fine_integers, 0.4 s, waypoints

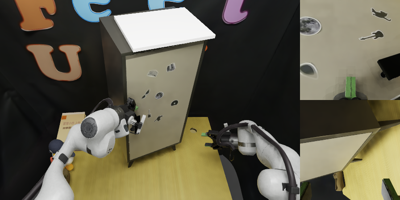R 523 -225 281, 37 83 -42, -16 -39 -91, 91. L 464 197 641, 74 -45 -50, -42 28 -86, 0. Camera -246 191 1418, 70 -6 -71, -4 -100 4
52329,-22470,28062,-19779,4099,-2701,9080,46410,19715,64068,-11348,20751,-11809,0

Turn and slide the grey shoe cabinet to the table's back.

52382,-22481,28119,-19780,4076,-2719,9069,49079,22330,63555,-11046,20942,-11941,40
